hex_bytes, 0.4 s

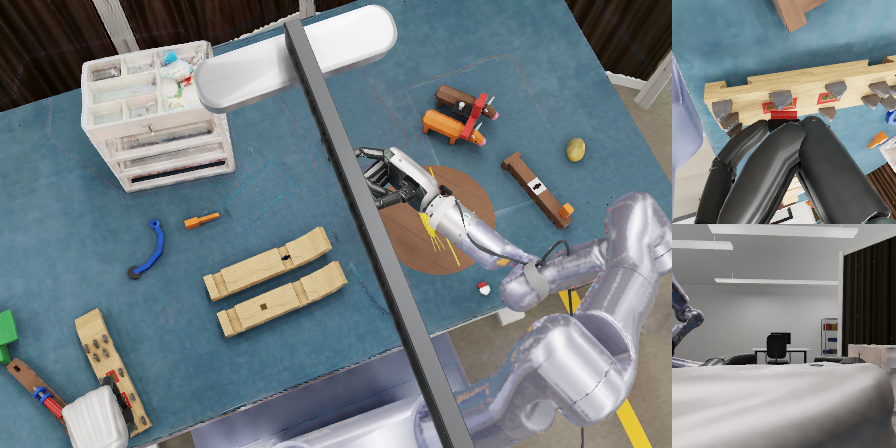R 23 1027 453, -88 -39 -27, -29 0 96, 53, tips -16 92 122, -32 130 144, -31 74 86, -43 74 67, -58 71 57. L -354 1218 145, 31 83 47, -46 -30 83, 25, tips 20 96 116, 44 113 141, 34 77 77, 47 83 63, 62 81 51. Camera 1262, 0 94 35, 100 0 0

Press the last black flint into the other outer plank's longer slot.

8008008008008008006698008008008008008008008008008008008008008008008187D9827800800800FFF800800800800800800800800800800800800800800800
